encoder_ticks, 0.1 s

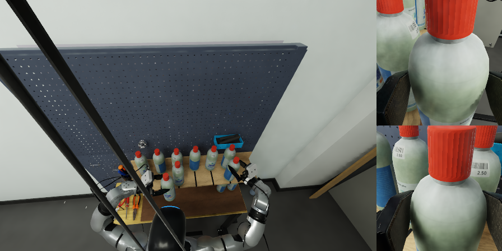R joints -48 -84 -7 32 62 33 59, 348 -290 475, 81 58 -5, 58 -81 1, 57. L joints -71 84 -8 -18 -107 57 -26, 233 44 476, 28 -93 -23, -95 -31 8, 59. Camera -41 -61 1145, 70 2 -72, 4 -100 1
1503,1097,1965,2408,2758,2429,2719,57,1236,3009,1962,1848,833,2698,1750,59

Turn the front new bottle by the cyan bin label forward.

1697,1091,1807,2239,2863,2486,2491,16,1247,3049,1979,1905,872,2689,1783,18
